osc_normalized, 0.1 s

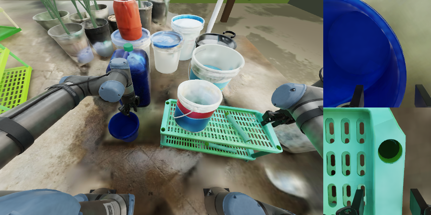R 334 -554 245, 0 0 -100, -16 -99 0, 46. L 447 169 176, -16 2 -99, 81 -57 -14, 50. Camera 87 -7 750, 57 -1 -82, -1 -100 0

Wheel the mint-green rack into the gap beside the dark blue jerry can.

[-0.001, 0.000, 0.005, 0.000, 0.000, 0.000, 0.86, -0.069, 0.070, 0.124, 0.000, 0.000, 0.000, -0.14]
